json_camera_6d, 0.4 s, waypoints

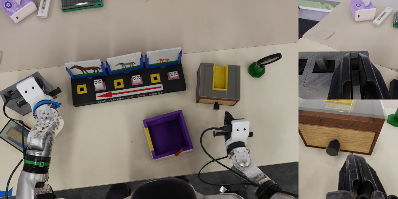R 247 47 944, -9 -80 59, 100 -9 3, 0. L -337 -55 864, -50 -67 55, 85 -50 15, 9. Camera 958, 0 -28 -96
{"right": {"position": [0.247, 0.047, 0.944], "rotation": [-0.031, -0.592, -0.805, 0.996, -0.088, 0.026], "gripper": 0.000}, "left": {"position": [-0.337, -0.055, 0.864], "rotation": [-0.175, -0.544, -0.821, 0.851, -0.503, 0.153], "gripper": 0.009}}

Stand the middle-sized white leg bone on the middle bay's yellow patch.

{"right": {"position": [0.159, 0.018, 0.888], "rotation": [0.007, -0.598, -0.801, 0.875, -0.384, 0.295], "gripper": 0.036}, "left": {"position": [-0.337, -0.088, 0.752], "rotation": [-0.180, -0.548, -0.817, 0.852, -0.502, 0.149], "gripper": 0.000}}
